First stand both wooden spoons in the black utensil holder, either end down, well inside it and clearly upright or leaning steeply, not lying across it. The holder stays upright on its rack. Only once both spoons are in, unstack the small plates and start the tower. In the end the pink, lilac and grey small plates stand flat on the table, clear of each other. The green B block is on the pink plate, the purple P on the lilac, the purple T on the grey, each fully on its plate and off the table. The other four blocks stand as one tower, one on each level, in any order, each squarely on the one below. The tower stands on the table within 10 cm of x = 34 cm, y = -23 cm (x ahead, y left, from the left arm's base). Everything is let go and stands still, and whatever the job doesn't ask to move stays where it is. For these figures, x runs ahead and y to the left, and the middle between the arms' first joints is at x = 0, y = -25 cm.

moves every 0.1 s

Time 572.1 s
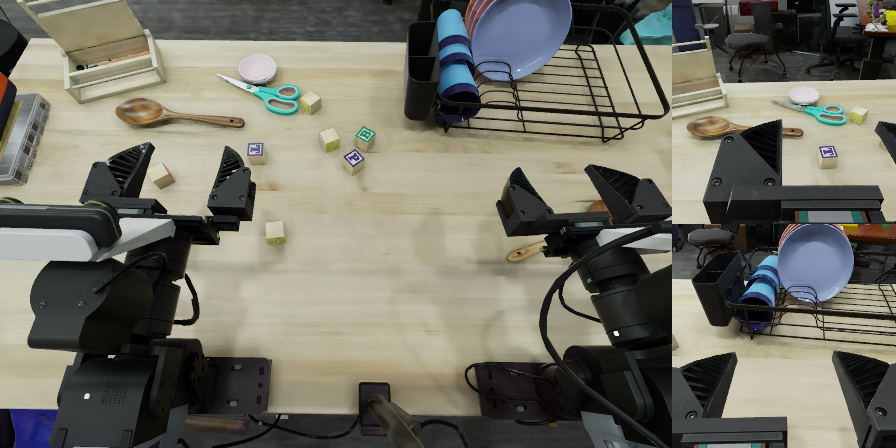C566 R573590312495512599600500505093 L454582311503500600600504497093

R505504499494503504500 L494506509495495495500
R511509499488507508500 L489511518490491490500
R514511498483509511500 L484512524488487486500
R517505498483512513500 L480495525493483485500
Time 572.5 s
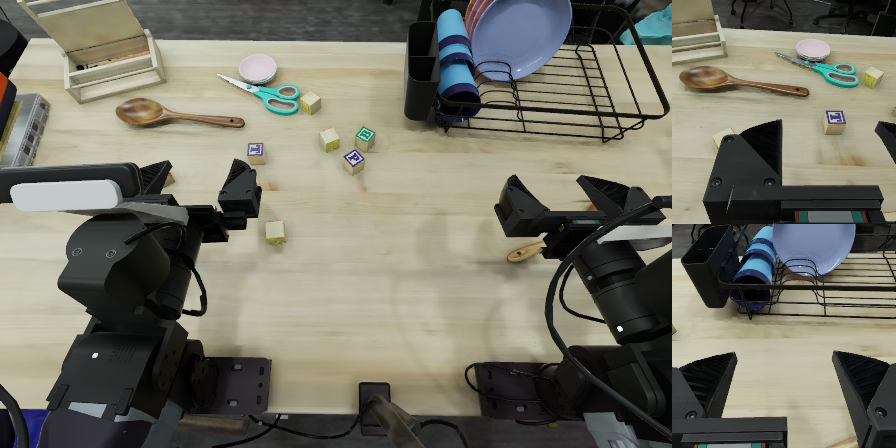C566 R575596312497527596600507501093 L452596316496525597600497504093

R519502497483514514494 L479475527500481484494
R519503497483514514494 L479469529502480484494
R520505497482514514494 L479475529500480483494
R519506497482514514500 L480484528497480483500
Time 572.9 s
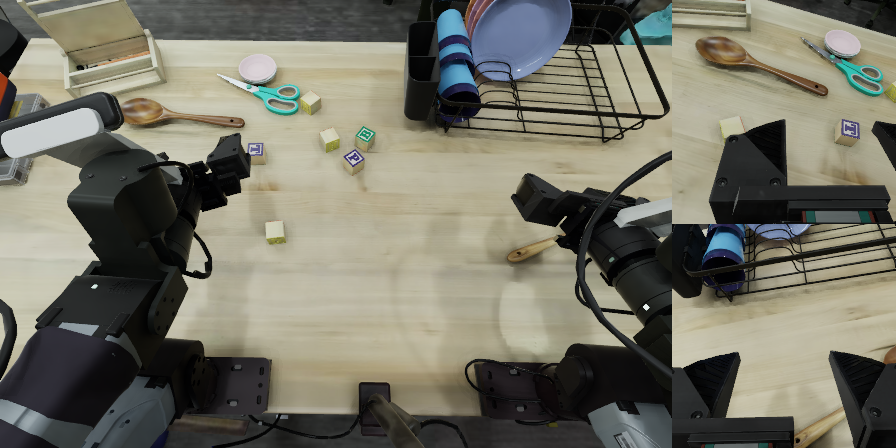C566 R581599311506546589597518484086 L447595324484537591596485523086

R515506497482513514500 L480491526494480483500
R512505497483512514500 L481497524492481483500
R512505496483512514500 L480501521490481484500
R512505496483512514500 L480506519488481484500
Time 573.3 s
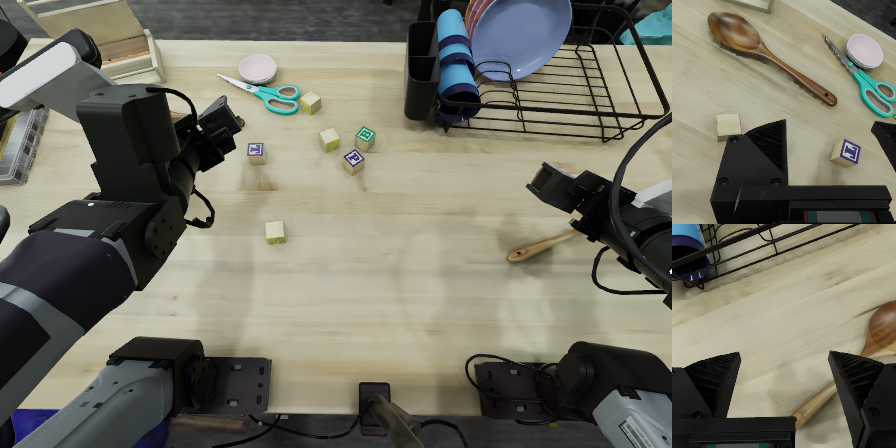C566 R586602310510564576591525467086 L443596333477551583587473541085

R511505496483512515494 L481509518486481484494
R509505496482511515494 L481511517485480484494
R509505496482511515495 L482512515484481484495
R508506496482511515500 L482514513483481484500
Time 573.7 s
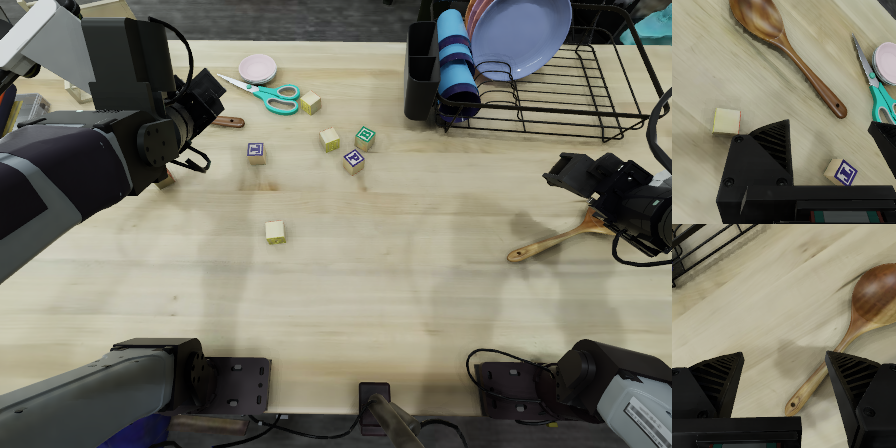C566 R590605309509578562583528452080 L439598341473564572575468557079

R507507495482511515500 L484516512483482484500
R507506494482511515500 L486518511482483483500
R507505494482511514500 L488519510482484482495
R508506494481511515500 L488519509481484482495
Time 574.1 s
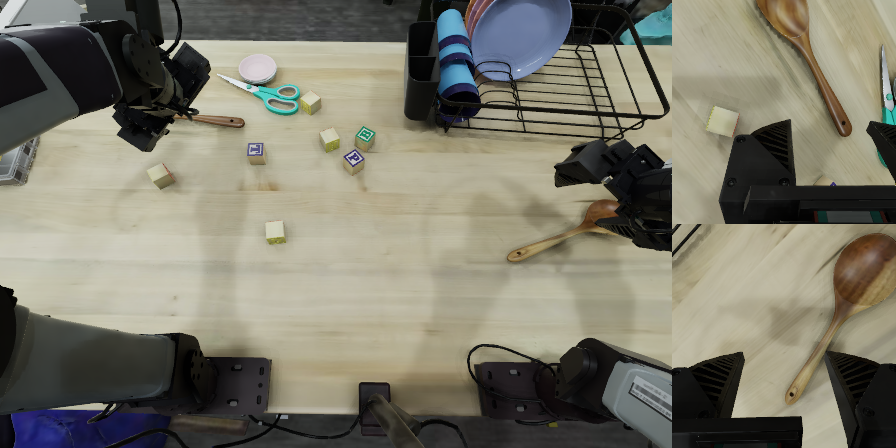C566 R594609308503591541571527435079 L433603350473580553556468576075

R507507492480511515494 L489519509481484482495
R507508491480511515494 L491519508480484482500
R506508490480511515495 L491520507479484482500
R505508489479511516500 L491521505478484482500
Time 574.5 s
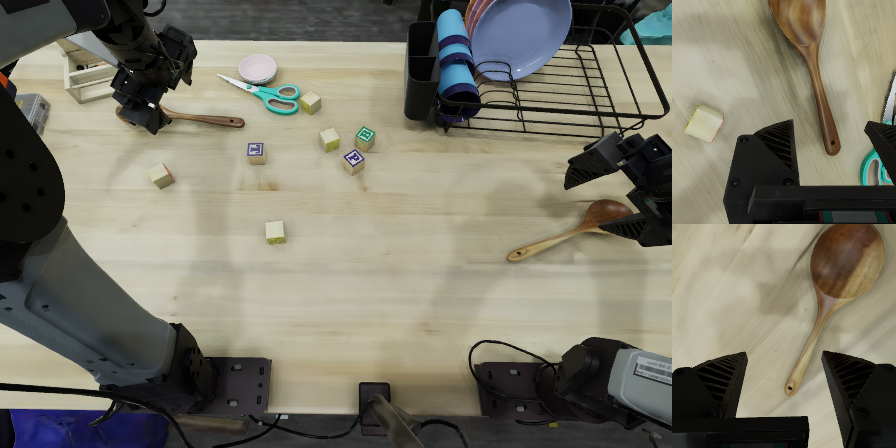C566 R598612308494597523559522422072 L428607359480591537538472588072

R505508488479511516500 L491522503478484482500
R503507488480510515500 L493521499479485483500
R500504487483508512500 L497518492481488486500
R499503487484507511495 L500515488483490488494
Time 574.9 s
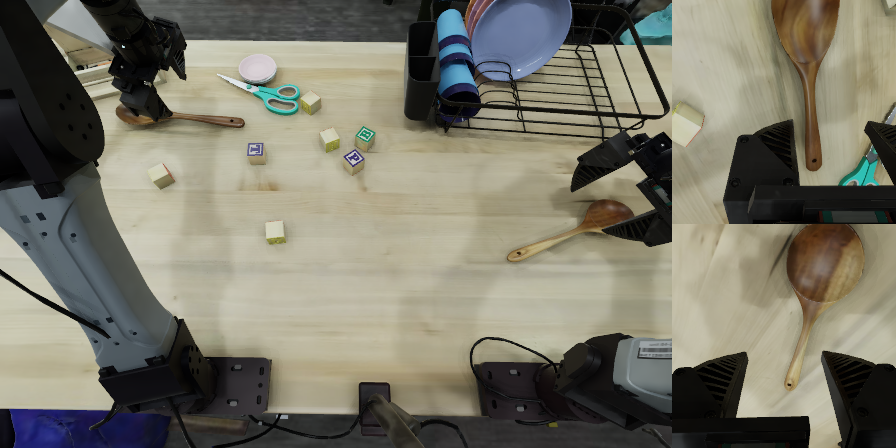C566 R602615308485599508549515414071 L424611366490597523522480595071

R499502488485507511495 L501513487484492489494
R500502488486507511500 L500511489486493490500
R499502488487506510500 L499511489487494492500
R498501488487506510500 L500511486487495493500
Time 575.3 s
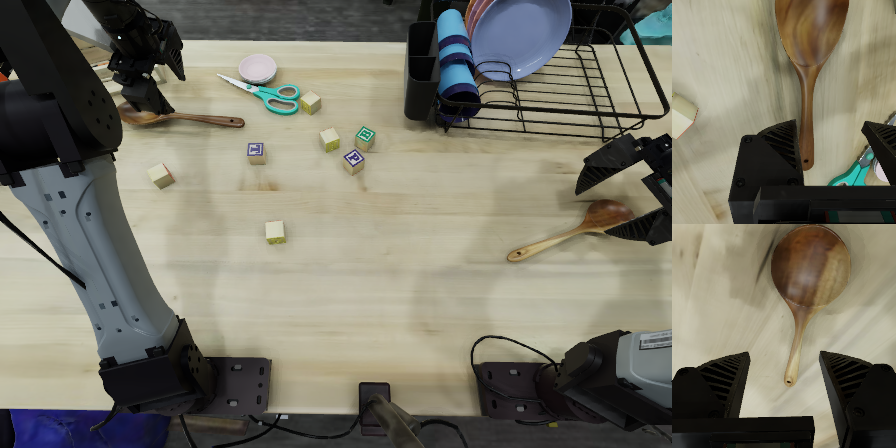C566 R604617307479598500543509410068 L422613368496599516515485598067

R498501489487506510500 L501510486488496494500
R498501489487506509500 L501509486489496494500
R497501488488505509500 L501508485490497495500
R495499487489504509500 L500508484491497496500
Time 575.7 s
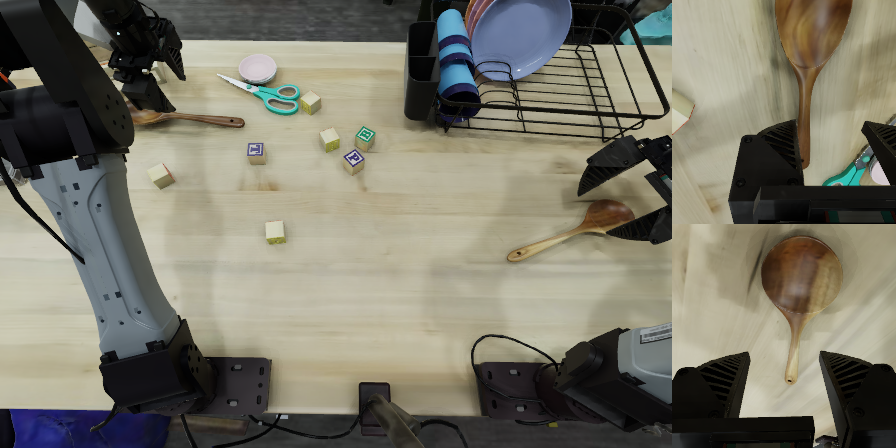C566 R606619307474596493538504408068 L422614370499599512512488599067

R494498488491503507500 L501507484492498497500
R493497488492503506500 L501507485492499498500
R492496489493502506500 L501506487493499498500
R493496490494502505500 L500506489494499498500
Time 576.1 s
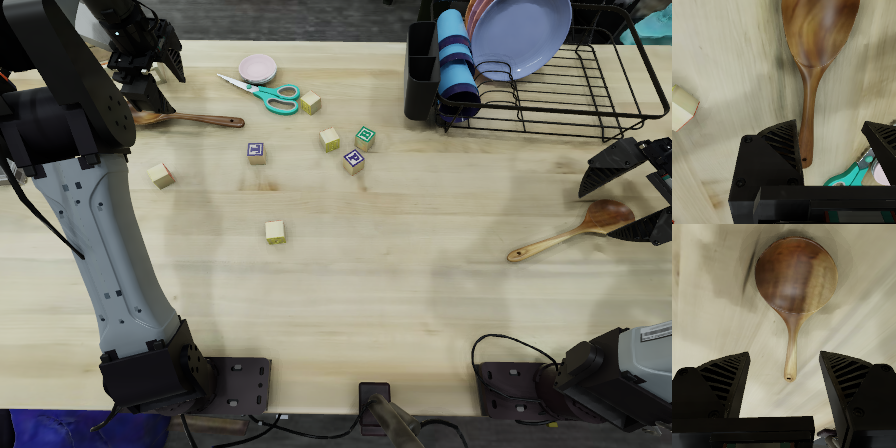C566 R606619307472596491537502407068 L422614368500600510511491599067

R493496490494501505500 L500506489495499499500
R493497490494501505500 L500504492496499499500
R494497491495501504500 L500502495
R495498493496501503500 L501502497
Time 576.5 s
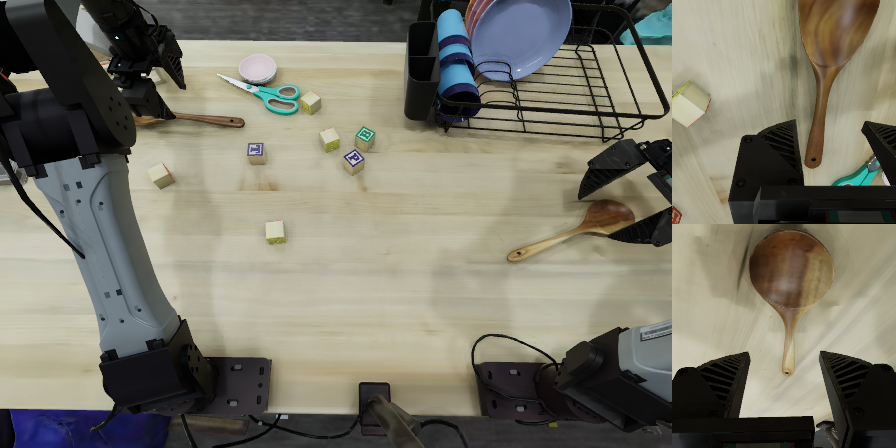C566 R605619305469594488536500407068 L422616366501600505510495599067

R497498495498501502500
R499499498
hold
hold
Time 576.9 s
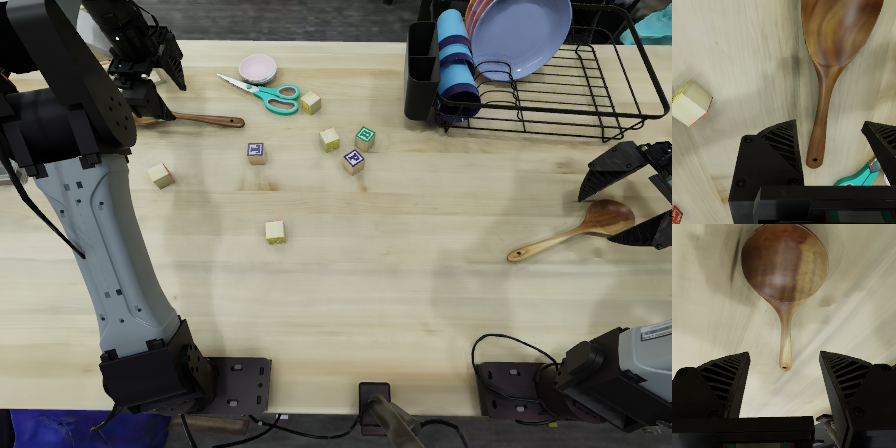C566 R604618304468594487535499406068 L422616366501600505510495599067

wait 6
L499507502501500500492
L499514503501499500492
L500523501500499500484
L500527502501499500484
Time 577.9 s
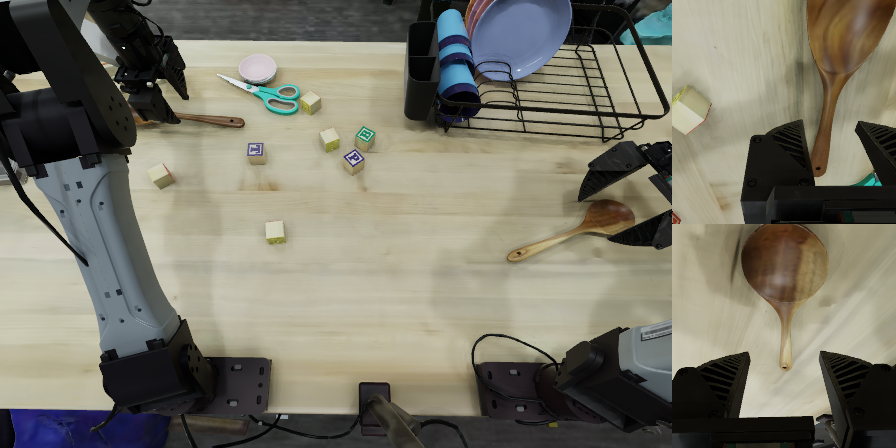C566 R604618304468594487535499406068 L422621365502600503510497599050

L499524503502499500484
L499518506503499500488
L499510508504499501493
L499507506503499500500
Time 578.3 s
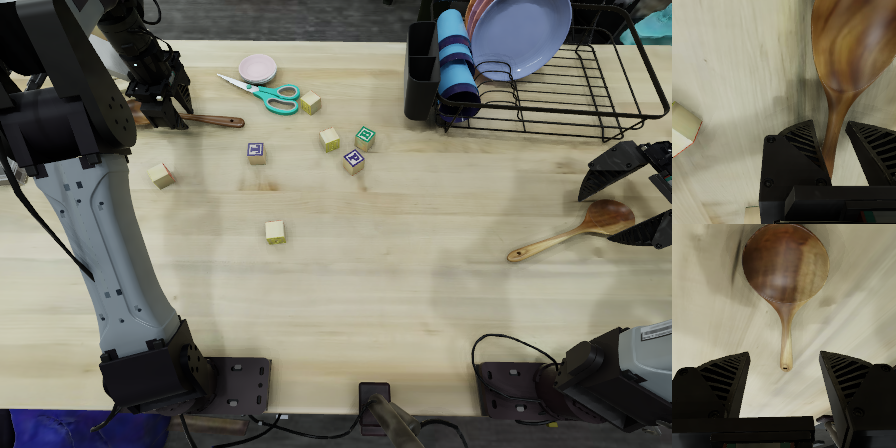C566 R605618304468594487535499406068 L422627366502600504509496600035

L500507502
L500505501
L501505499
L501505498
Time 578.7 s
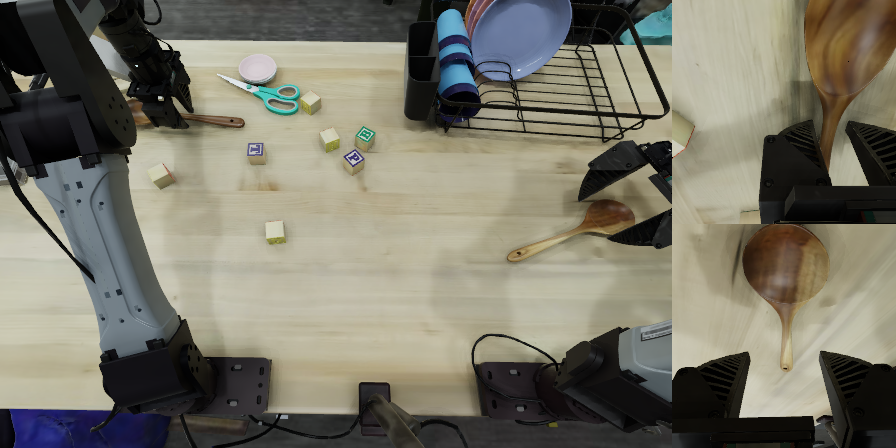C566 R605618305468594487535499406068 L422628367501600506508494599035

L502505497499500499492
L502505496499500499492
L502506496499500499489
L501504497499500500493
